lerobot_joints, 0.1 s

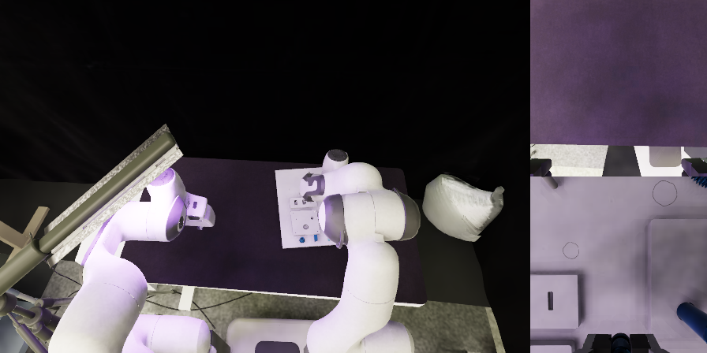R joints 0 29 -1 -121 0 148 40, 571 -261 64, -4 -1 -100, 7 -100 1, 11. L joints -1 -39 0 -159 1 120 46, 328 243 305, 0 1 -100, -5 -100 -1, 78. Camera -102 -42 1215, 56 3 -83, 2 -100 -3
{"right_j1.pos": 0.0, "right_j2.pos": 29.4, "right_j3.pos": -0.9, "right_j4.pos": -120.7, "right_j5.pos": -0.3, "right_j6.pos": 148.2, "right_j7.pos": 40.1, "right_grip.pos": 15, "left_j1.pos": -0.9, "left_j2.pos": -38.9, "left_j3.pos": -0.4, "left_j4.pos": -158.6, "left_j5.pos": 0.7, "left_j6.pos": 119.6, "left_j7.pos": 45.9, "left_grip.pos": 100}

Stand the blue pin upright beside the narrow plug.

{"right_j1.pos": -2.3, "right_j2.pos": 23.6, "right_j3.pos": -0.2, "right_j4.pos": -131.6, "right_j5.pos": 0.7, "right_j6.pos": 155.4, "right_j7.pos": 37.0, "right_grip.pos": 0, "left_j1.pos": -0.9, "left_j2.pos": -38.9, "left_j3.pos": -0.4, "left_j4.pos": -158.6, "left_j5.pos": 0.7, "left_j6.pos": 119.6, "left_j7.pos": 45.9, "left_grip.pos": 100}
